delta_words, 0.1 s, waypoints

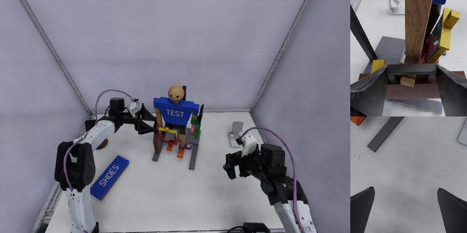R 246 624 333, -31 57 76, 92 0 38, 89. L -107 611 538, 100 8 3, 2 0 -100, 64. Camera 836, 0 72 69, 100 0 0

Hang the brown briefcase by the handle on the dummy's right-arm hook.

R right 0 tipaway 0 open 1 L right 1 down 10 away 3 ccw 2 tipleft 1 close 41
